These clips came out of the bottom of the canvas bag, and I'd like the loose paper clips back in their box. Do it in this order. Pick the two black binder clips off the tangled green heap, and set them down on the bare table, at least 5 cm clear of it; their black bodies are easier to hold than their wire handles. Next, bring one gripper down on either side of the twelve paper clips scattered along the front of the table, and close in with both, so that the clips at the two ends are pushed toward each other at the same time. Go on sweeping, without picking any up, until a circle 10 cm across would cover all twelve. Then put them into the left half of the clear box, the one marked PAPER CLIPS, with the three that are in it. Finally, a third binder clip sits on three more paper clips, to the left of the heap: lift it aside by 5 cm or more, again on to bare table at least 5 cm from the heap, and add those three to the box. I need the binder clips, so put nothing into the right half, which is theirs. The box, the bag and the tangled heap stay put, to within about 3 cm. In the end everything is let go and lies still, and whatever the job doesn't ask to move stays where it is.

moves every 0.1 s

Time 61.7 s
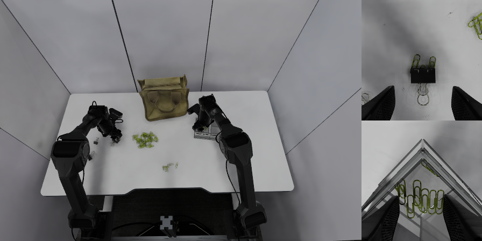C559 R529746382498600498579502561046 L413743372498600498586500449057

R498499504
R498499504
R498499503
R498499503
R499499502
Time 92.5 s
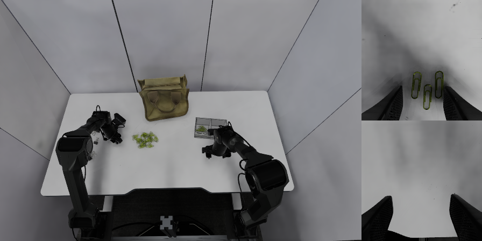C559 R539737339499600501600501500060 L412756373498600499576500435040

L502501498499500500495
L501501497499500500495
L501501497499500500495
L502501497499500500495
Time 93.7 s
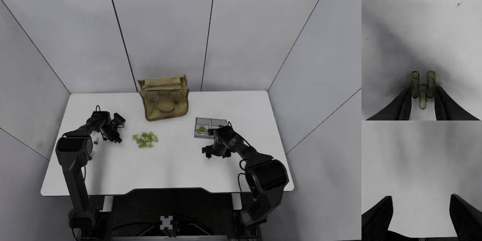C559 R539737339499600501600501500060 L411756373498600500576502435023

L502500498499500499495
L502500498499500500495
L502501498499500500495
L502491498499500499509
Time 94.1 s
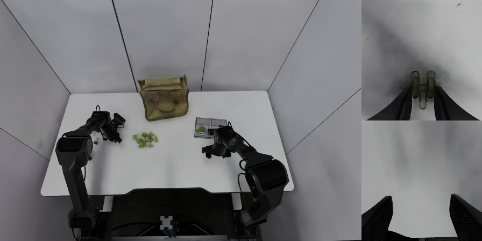C559 R539737339499600501600501500060 L412756373498600499576501435022

L502481497
L502477498
L500473501
L499475507504500500500
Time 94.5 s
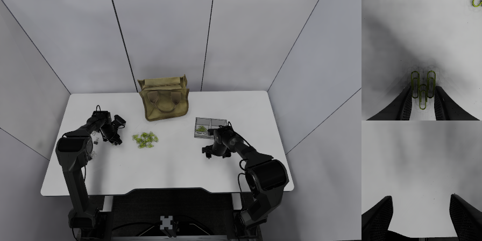C559 R539737339499600501600501500060 L413754369498600492576496435023

L498476512506500500500
L498479514507500500500
L498481514507500500500
L498481515507501500500
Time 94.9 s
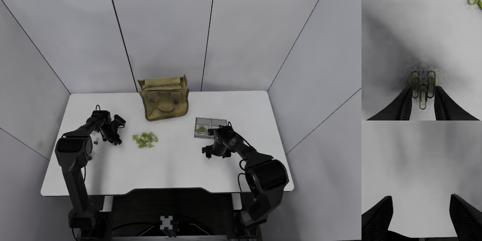C559 R539737339499600501600501500060 L413753369498600492576496435023

L498481515507500500500
L498484513506500500500
L498489508504500500500
L498495504
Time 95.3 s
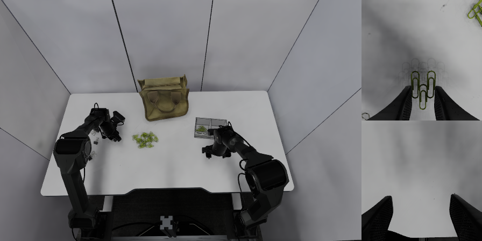C559 R539737339499600501600501500060 L413749372498600497576499435023

L498499502
hold
hold
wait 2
L515499487500496500500
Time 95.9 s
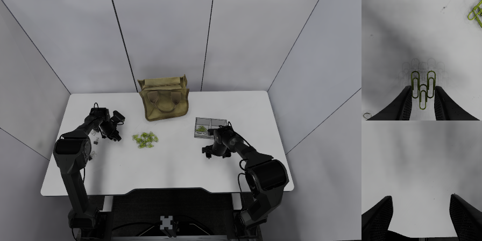C559 R539737339499600501600501500060 L413749372498600497576500435023

L531497474500492500500
L550495461500486500500
L563494454500483500500
L570495456501481500500
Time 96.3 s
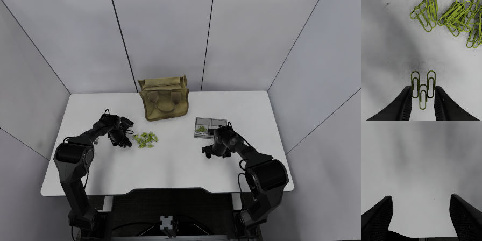C559 R539737339499600501600501500060 L429746359499600496584499446023

L573497459501479500500
L577499468501477500500
L579501474501476500500
L581502480501475500500
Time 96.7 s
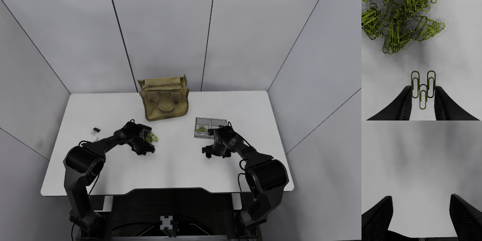C559 R539737339499600501600501500060 L455745350499600498595500468023

L582504484500475501500
L579507484499475501500
L576508483498476502500
L552520487498483502500
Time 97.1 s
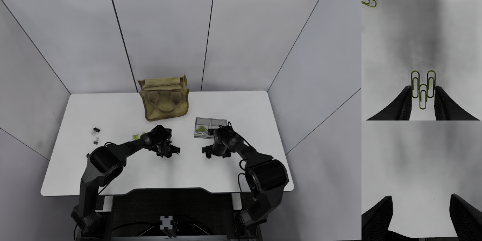C559 R539737339499600501600501500060 L482746346500600498600500493023

L529532491499489502500
L509533495499495502500
L502528499
L501517501
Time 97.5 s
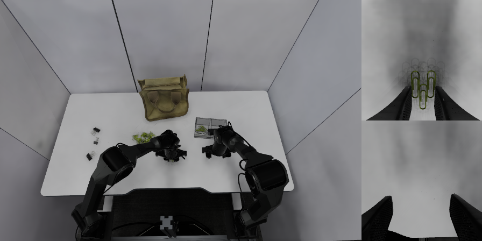C559 R539737339499600501600501500060 L487754344499600497600501499023

L500511500
L498508499
L498507499
L498507499
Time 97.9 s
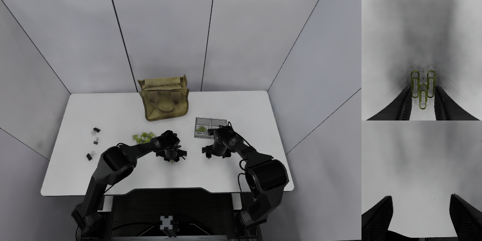C559 R539737339499600501600501500060 L487755345499600497600501500023

L498506499
L499505499
L500502499
L500502499
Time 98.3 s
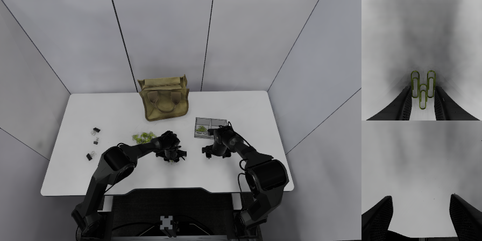C559 R539737339499600501600501500060 L487755345498600497600502500023

L500502499
L499502499
L500502499
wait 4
L500501499500500500514
L500501499500500500510
L498501499
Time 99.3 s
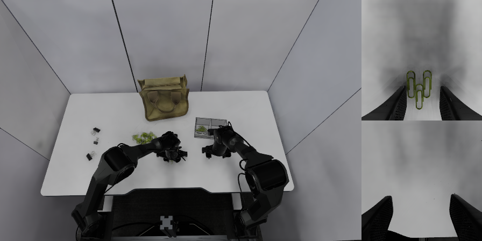C559 R539737339499600501600501500060 L488755345499600498600501499033

L496501499
L496501499
L496501499
L495484499
L494468499
L474458500506499501504
L457449504514499499500
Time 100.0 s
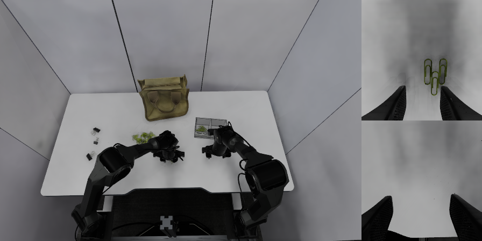C559 R539737339499600501600501500060 L481750342495600498600505500035

R483503502 L441450508520499498508
R465506504 L436455512524498497507
R450508506 L433457513526498496509
R444510507 L433457513526499496506
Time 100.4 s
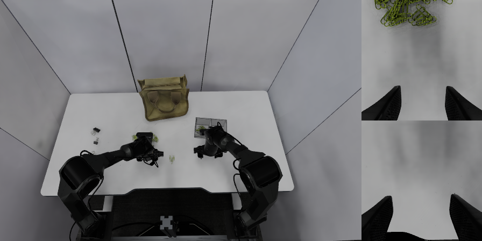C559 R528738340499600502600501501060 L457738342493598519600506503046

R442511507 L433457513526499496509
R441511507 L433457512526500497507
R442511506 L436459511525500497508
R443512505498501500500 L441460511524500497505
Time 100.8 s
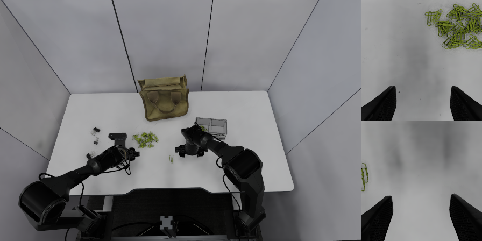C559 R507741343498600503600502501060 L432727343493590542600504506056

R444512505 L457466510519501498505
R444511504 L470472509515502498500
R455510503 L487479508510502499500
R465508501 L498483507508502498500
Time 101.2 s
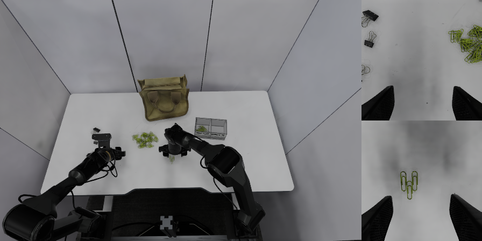C559 R490744344498600503600502501060 L421722344493585552600504506059

R482506500 L503486506506501497500
R493505499 L504486506505501497500
R499504499 L504486507505501498500
R501503499 L504487506505501498500
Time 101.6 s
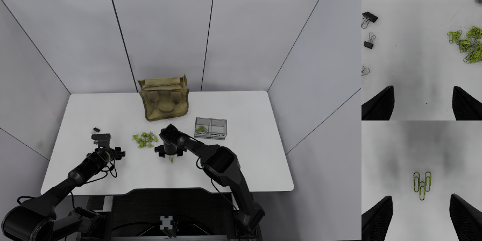C559 R486744344498600502600502501060 L421722344494584553600503506059

R501503500 L504488506504500498500
R501503500 L503491505503500498500
R501503500 L502494504
L501498502
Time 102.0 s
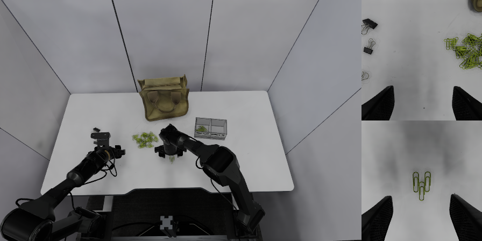C559 R486745344499600502600501501060 L422719345495583556600502506059

hold
hold
hold
hold
R500511498500500500477
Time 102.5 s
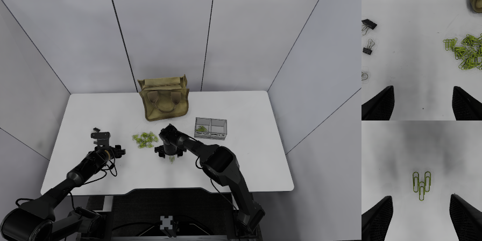C559 R486745344499600501600501500054 L422719346496583556600501506059

R500522496500500500477
R500526495501500500489
R500526496
R499520498
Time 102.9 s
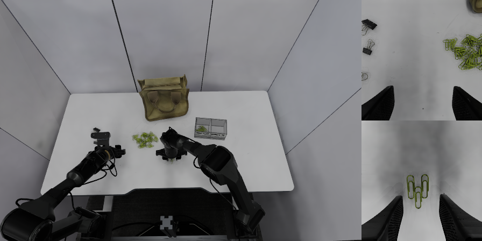C559 R487752343500600500600500499038 L422719346496583556600501506059

R498516500
R498511500
R499506500
R499503500
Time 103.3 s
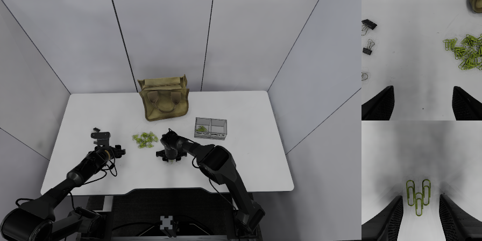C559 R487755343500600501600500499038 L422719346496583556600501506059

R499503500
R499503500
R499503500
R499502499
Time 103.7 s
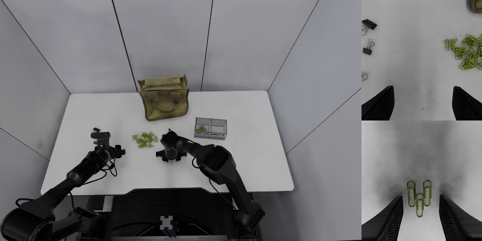C559 R487755343499600501600501499038 L422719346496583556600501506059

hold
hold
R500501500500499500495
R500501500500499500495
R501501500500499500495
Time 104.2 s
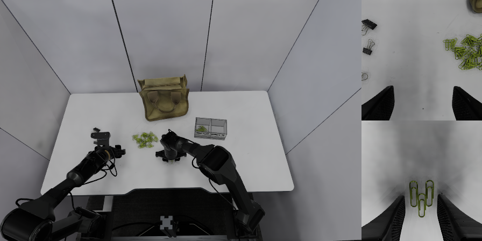C559 R486755343499600502600501500033 L422719346496583556600501506059

R502501500499500499495
R503501500499500499495
R503501499499500499495
R502501499499500499495
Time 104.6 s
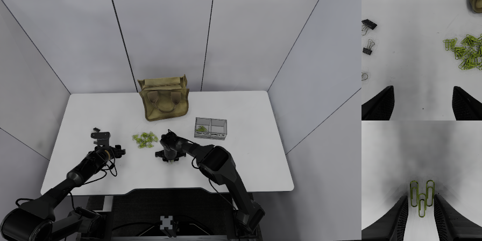C559 R486755343498600502600502500026 L422719346496583556600501506059

R502501499499500499495
R502501499499500499495
R502500499499500499495
R502501499499500499495
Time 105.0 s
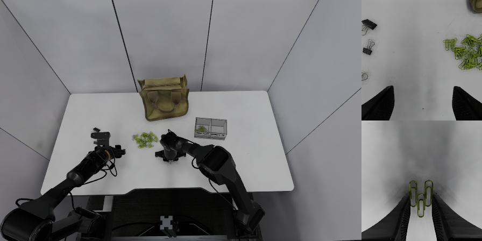C559 R486755343498600502600502500022 L422719346496583556600501506059

R502501499499500499495
R502500499499500499495
R502490500500500500509
R501481500
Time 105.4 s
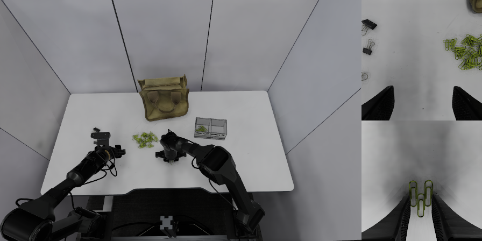C559 R487755342500600501600500500022 L422719346496583556600501506059

R500477501
R498473503
R494475506503500503500
R493480508504500504500
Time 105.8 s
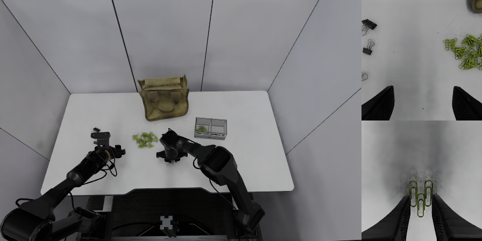C559 R488752340503600498600497500022 L422719346496583556600501506059

R492484508504500504500
R493486508504500504500
R493486508504501504500
R492486508504501504500
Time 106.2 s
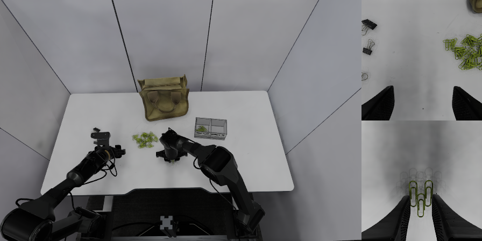C559 R488751341502600499600498501022 L422719346496583556600501506059

R494488506503501504500
R496493504502500502500
R498497502
R498500501
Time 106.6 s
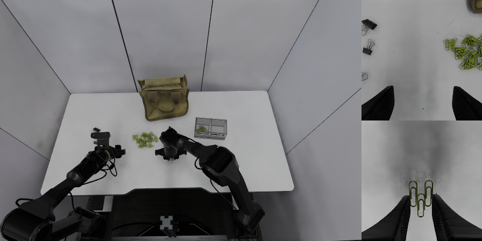C559 R487748342500600501600500500022 L422719346496583556600501506059

hold
hold
R510491511501501501500
R521482522
R536470536501503501500
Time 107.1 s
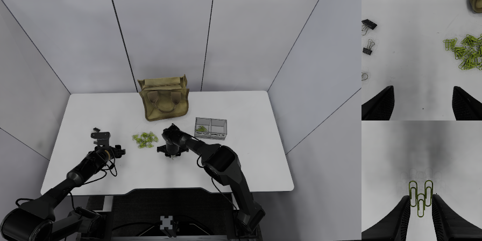C559 R490745347498600502600502499023 L422719346496583556600501506059

R545463542501503500500
R551465546501503500500
R553469547502503500500
R555479548503503500500
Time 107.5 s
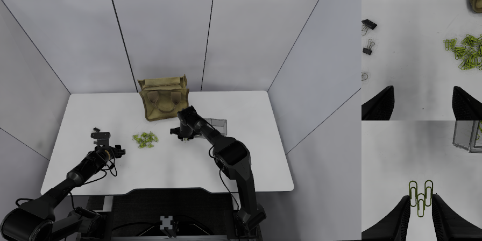C559 R506734364497600506600504493023 L422719346496583556600501506059

R556486549505503500500
R555494550505503501500
R554502549505503500500
R538524533498501498500
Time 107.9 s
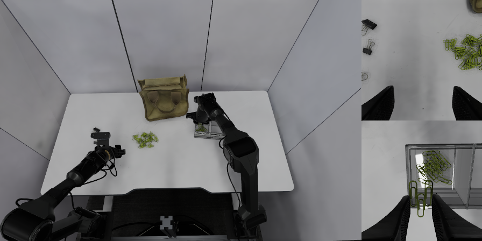C559 R524730382495599514599507488023 L422719346496583556600501506059

R522542518491500497500
R509549505488499496500
R502548497488498497500
R499539495492498498500
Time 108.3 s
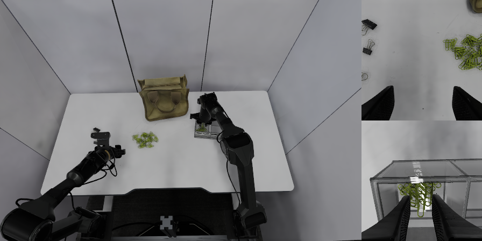C559 R527744385499600505599502488023 L422719346496583556600501506059

R499532496495499499500
R499520497
R498513498
R498509498
